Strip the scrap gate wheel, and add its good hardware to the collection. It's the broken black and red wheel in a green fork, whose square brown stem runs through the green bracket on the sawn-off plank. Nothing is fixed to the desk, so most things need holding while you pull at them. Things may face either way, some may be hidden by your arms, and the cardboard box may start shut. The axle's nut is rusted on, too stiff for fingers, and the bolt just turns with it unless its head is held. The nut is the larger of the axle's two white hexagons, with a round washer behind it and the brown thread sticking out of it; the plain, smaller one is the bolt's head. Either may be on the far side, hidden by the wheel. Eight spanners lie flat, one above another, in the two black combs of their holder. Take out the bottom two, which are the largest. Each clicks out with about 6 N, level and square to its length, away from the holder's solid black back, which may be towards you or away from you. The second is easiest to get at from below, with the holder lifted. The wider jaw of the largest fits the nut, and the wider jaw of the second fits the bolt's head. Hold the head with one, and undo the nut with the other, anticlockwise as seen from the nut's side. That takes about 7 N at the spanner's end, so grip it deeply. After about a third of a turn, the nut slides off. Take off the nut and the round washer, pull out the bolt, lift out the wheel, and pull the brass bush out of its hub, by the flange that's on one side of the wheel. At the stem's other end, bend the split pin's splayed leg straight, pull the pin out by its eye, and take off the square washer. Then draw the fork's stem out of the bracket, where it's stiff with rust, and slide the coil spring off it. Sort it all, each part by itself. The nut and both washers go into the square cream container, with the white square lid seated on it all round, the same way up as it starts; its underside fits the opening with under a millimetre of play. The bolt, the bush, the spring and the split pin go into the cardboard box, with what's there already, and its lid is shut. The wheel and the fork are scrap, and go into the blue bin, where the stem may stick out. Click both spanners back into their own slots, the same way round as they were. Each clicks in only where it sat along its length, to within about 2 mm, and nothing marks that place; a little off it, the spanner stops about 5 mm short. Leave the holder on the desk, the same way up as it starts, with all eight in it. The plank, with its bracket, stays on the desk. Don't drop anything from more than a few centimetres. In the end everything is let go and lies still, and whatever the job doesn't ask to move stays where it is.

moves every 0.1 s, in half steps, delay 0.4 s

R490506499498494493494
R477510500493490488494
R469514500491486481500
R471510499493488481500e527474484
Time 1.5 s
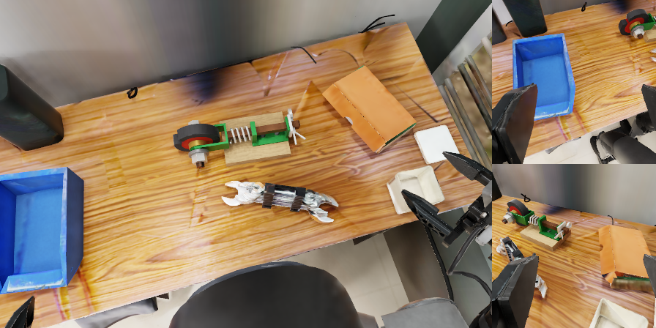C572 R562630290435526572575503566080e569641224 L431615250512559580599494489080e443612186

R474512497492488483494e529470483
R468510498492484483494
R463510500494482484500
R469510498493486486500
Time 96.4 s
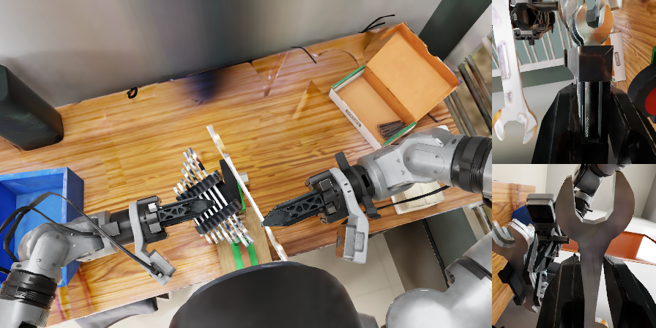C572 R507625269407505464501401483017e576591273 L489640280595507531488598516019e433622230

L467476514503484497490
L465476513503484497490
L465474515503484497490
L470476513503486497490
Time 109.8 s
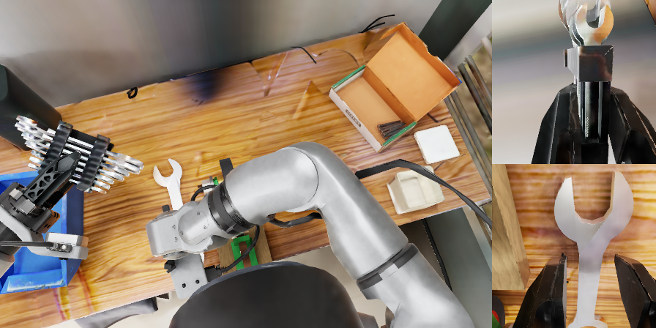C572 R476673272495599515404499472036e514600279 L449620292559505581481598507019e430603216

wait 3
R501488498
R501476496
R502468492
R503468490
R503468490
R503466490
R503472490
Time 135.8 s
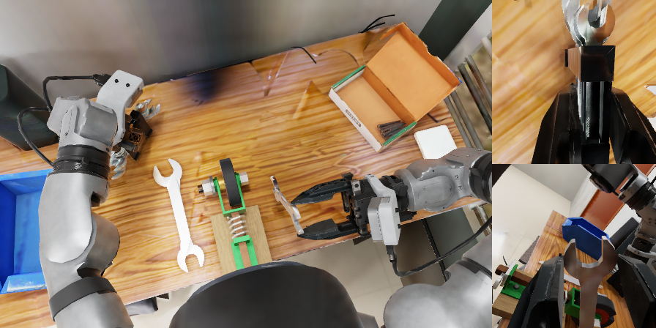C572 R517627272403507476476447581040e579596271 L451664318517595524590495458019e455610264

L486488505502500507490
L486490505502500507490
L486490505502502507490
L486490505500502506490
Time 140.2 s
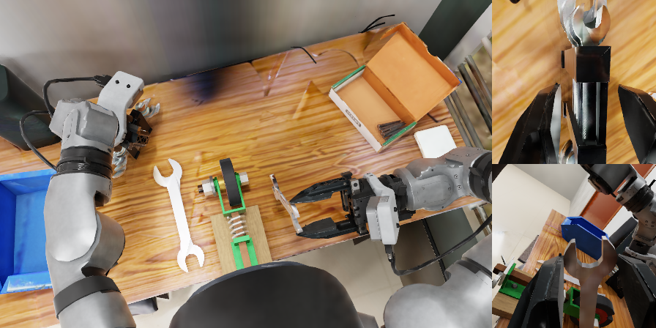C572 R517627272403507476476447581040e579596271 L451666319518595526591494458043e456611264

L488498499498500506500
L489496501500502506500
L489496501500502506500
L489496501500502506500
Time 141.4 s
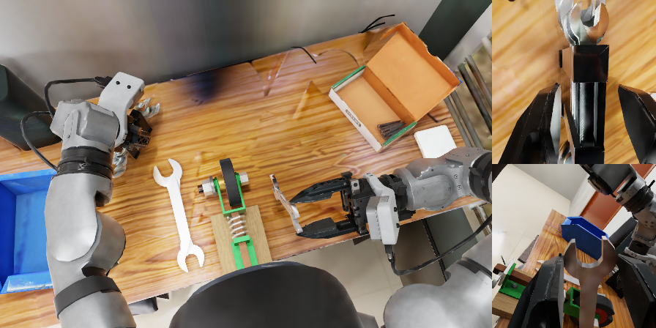C572 R517627272403507476476447581040e579596271 L451667319519595526591493459043e456611264

L488496499498500508500
L487496501500502508500
L487496501500502508500
L489494501500502508500
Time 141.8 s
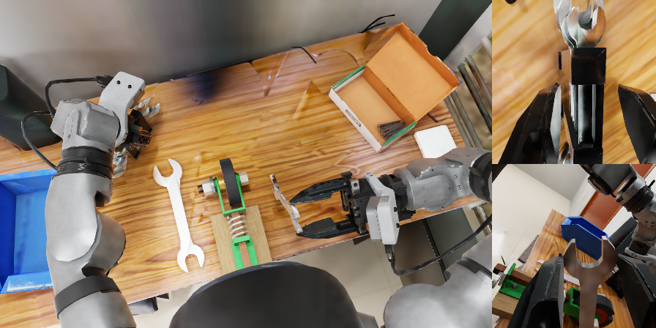C572 R517627272403507476476447581040e579596271 L452667319519595526591493458043e456611264

L487496501500500508500
L486496498500500508500
L488496499498502506500
L488496499
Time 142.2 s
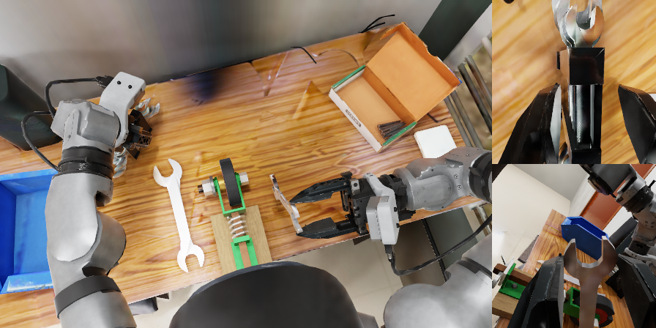C572 R517627272403507476476447581040e579596271 L452667319520595526590493458043e456611264

L487498501498500506500
L485494502500502508500
L487492503500502508500
L487492501500502508500
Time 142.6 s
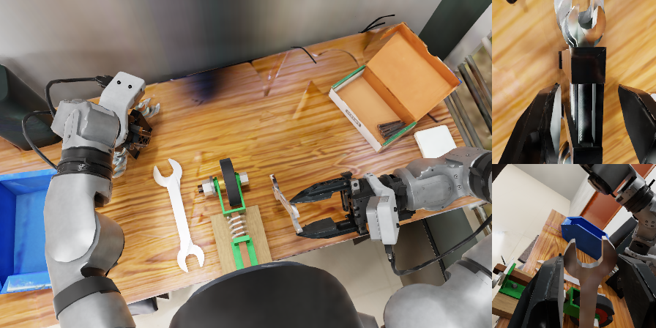C572 R517627272403507476476447581040e579596271 L452667319519595526591493458043e456611264

L487492501500502508500
L482458491500502508500
L475424479500500508500
L479412470502508509500
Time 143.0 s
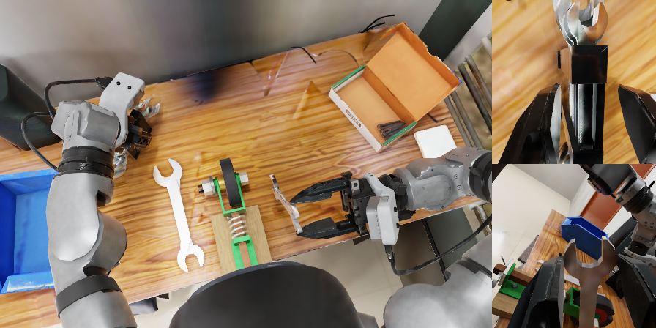C572 R517627272403507476476447581040e579596271 L452667319520595526591492459043e456611264

L498426468500520508500
L508458469501534511500
L512482472500542515500
L515498473502548517500
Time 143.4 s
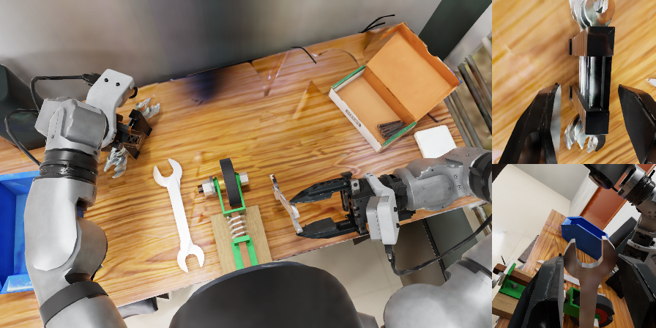C572 R517627272403507476476447581040e579596271 L448660317517595526591495459043e451608261

L515504475502550517500
L509504473504548518500
L509502475504548518500
L511502476504548518500
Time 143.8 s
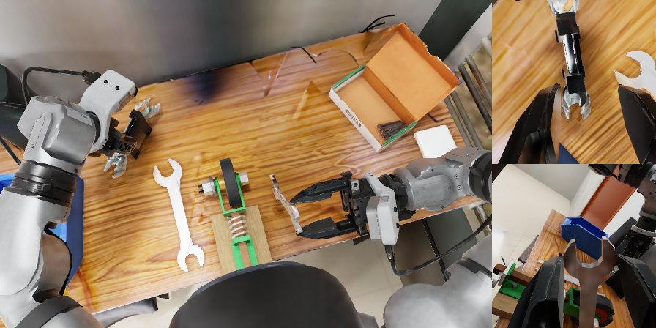C572 R517627272403507476476447581040e579596271 L451653311518596523582498443043e444604256

L511502476504550518500
L511502476504550518500
L511502476504550518500
L510500478504548518500
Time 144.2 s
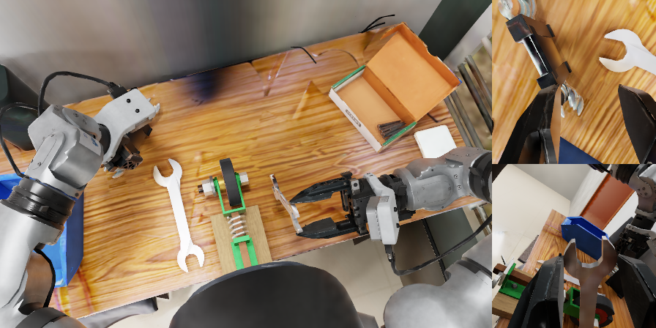C572 R517627272403507476476447581040e579596271 L454654306518597519562504422043e440604252

L510500480506548518500
L510498480506548518500
L508498479506550516500
L508498479506550516500
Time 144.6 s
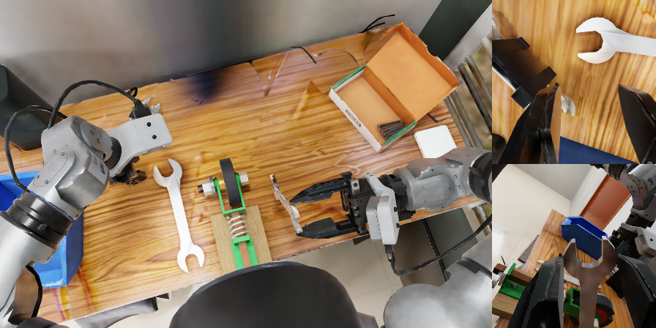C572 R517627272403507476476447581040e579596271 L458655301516598515537508407043e438603249

L508498479506550518500
L510500480506550518500
L508500479506550518500
L508500479506548518500
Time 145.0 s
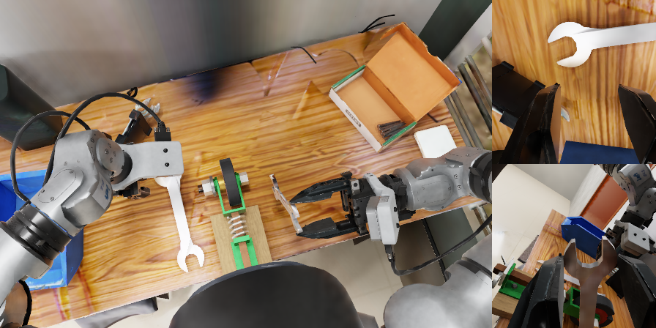C572 R517627272403507476476447581040e579596271 L462656295513598512509511401043e436602246

L508500479506548518500
L508502479506550518500
L506502479506550518500
L506502479505550520500
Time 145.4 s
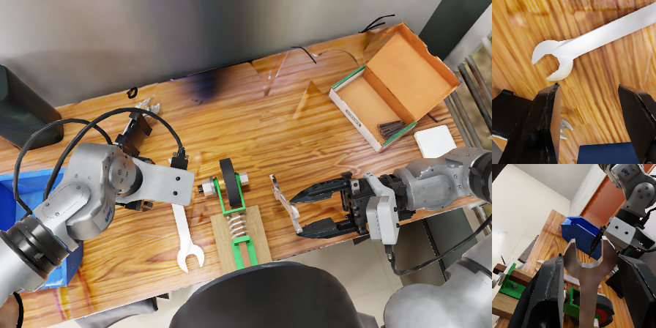C572 R517627272403507476476447581040e579596271 L465657290510599510480512403043e435601244

L506502479505548520500
L506502479505548520500
L506504479506548518500
L504504478506548518500
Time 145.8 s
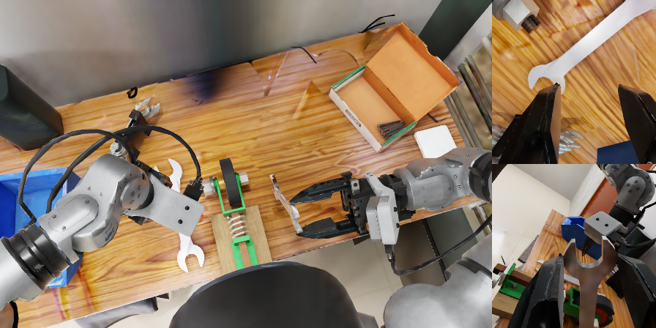C572 R517627272403507476476447581040e579596271 L468657285506599510452511413043e434600243

L504504478506548518500
L503504480506548518500
L503504482506544518500
L499504489504534516500
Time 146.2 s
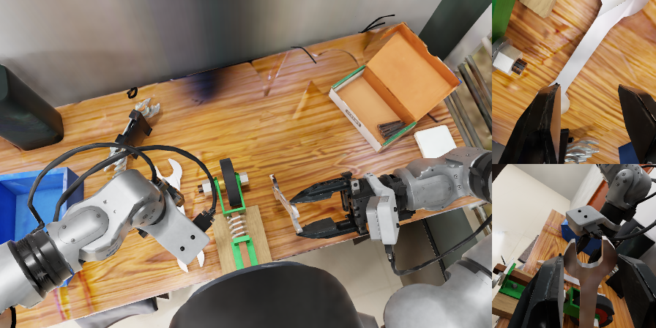C572 R517627272403507476476447581040e579596271 L472658280502599510429509430043e434600243

L498504491505528514500
L497504495503522513500
L497502495503522513500
L497502495505522512500
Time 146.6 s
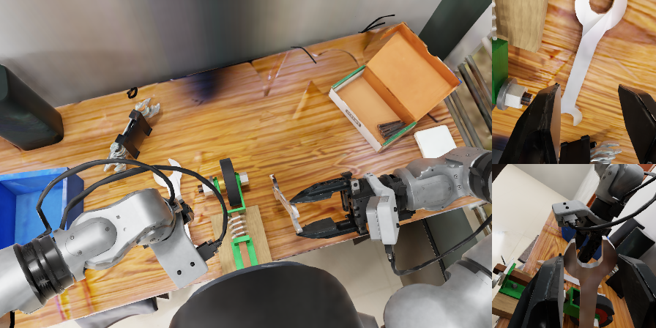C572 R517627272403507476476447581040e579596271 L474658275499599512413505451043e435599243

L495502497505518512500
L496502499504516509500
L494504500504514509500
L493502502504510509500
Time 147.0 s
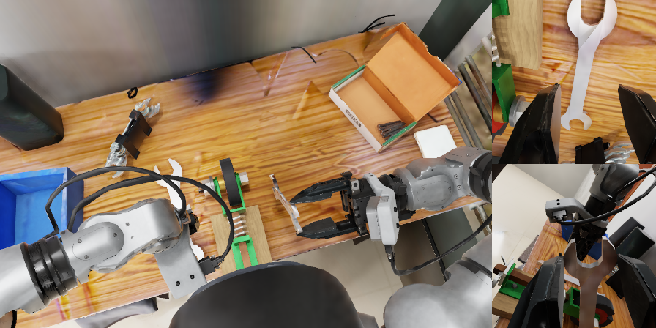C572 R517627272403507476476447581040e579596271 L476659273497599513407502464043e435599244

L493502504504506507500
L490502506502502507500
L490502508502500507500
L490502508502500507500
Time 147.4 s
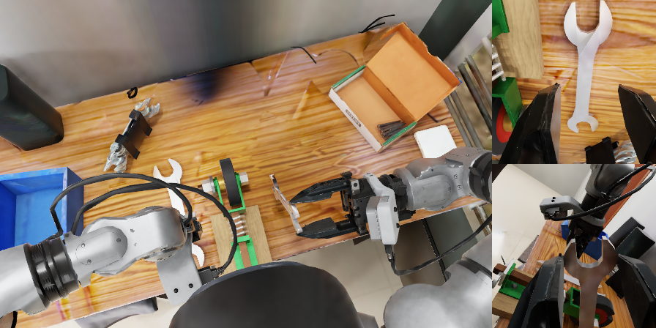C572 R517627272403507476476447581040e579596271 L476659271497599514404501472043e435599244

L489502510502500507500
L489502510502500507500
L489502510504500507500
L487502509505500505500
L487502509503500505500
L488502507503500505500
L490502508502500507500
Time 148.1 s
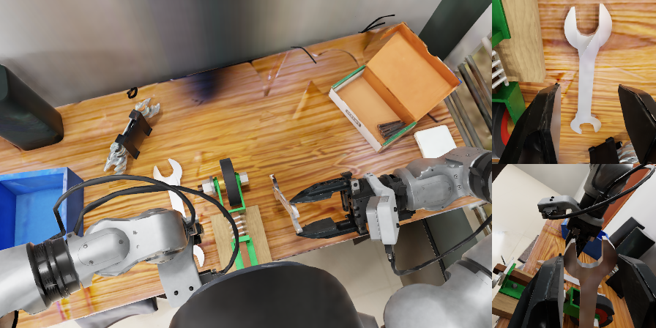C572 R517627272403507476476447581040e579596271 L477659270496599514403500474043e435599245

L489502510502500507500
L489502510502500507500
L490502508503500505500
L490502508505500505500
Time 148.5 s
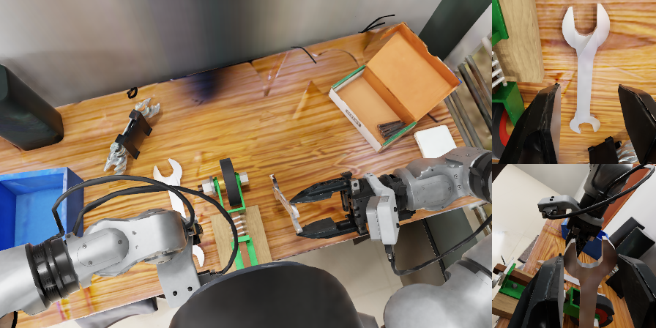C572 R517627272403507476476447581040e579596271 L476659270496599514403500474043e435599244

L489502510504500507500
L490502508502500507500
L488502507502498507500
L490502508503498505500
L489502510503498505500
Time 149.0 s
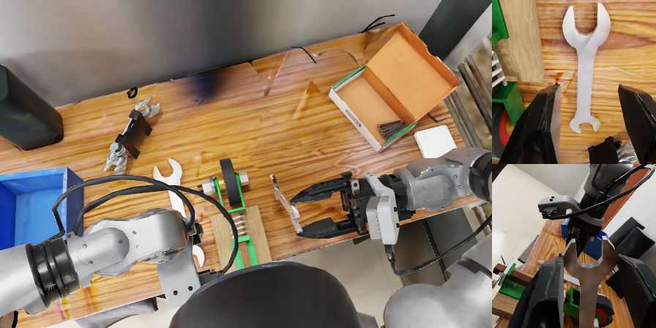C572 R517627272403507476476447581040e579596271 L476659270496599514403500474043e435599245

L489502510503500505500
L487502509502500507500
L488502507502500507500
L487502509502498507500
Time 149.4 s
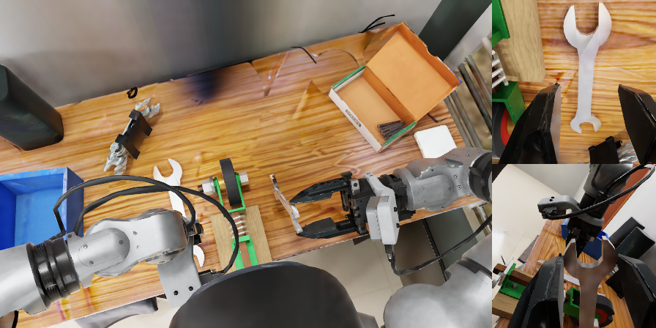C572 R517627272403507476476447581040e579596271 L477659271496599514403500474043e435599245

L489522511502500507500
L491538512502500507500
L490546514504500507500
L490538516505498505500
L488526515505498505500
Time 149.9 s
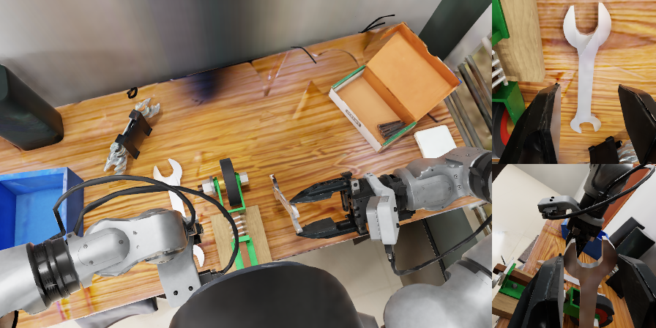C572 R517627272403507476476447581040e579596271 L477659270496599514403499475043e435600245

L488522513505500505500
L489520510504500507500
L490520508502500507500
L490518508502500507500
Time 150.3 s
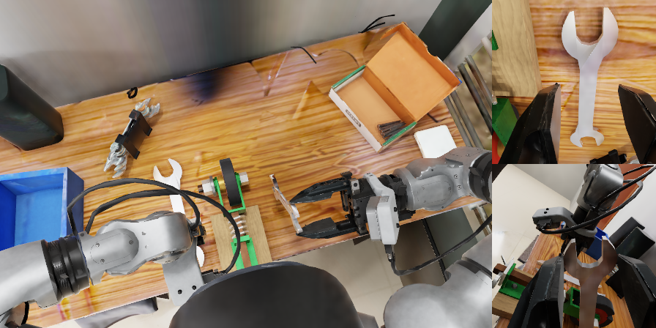C572 R517627272403507476476447581040e579596271 L477666271495599513403499474043e436603247

L489518510503500505500
L490518508503500505500
L490518508503500505500
L490514508502502507500
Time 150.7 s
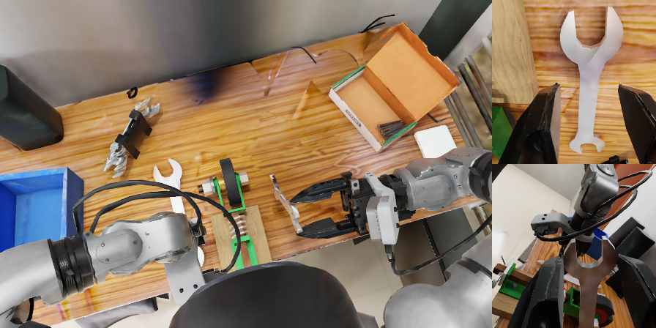C572 R517627272403507476476447581040e579596271 L477668271495599513403499474043e436605247

L490510508504502507500
L490506508505500505500
L490504506503500505500
L491504504
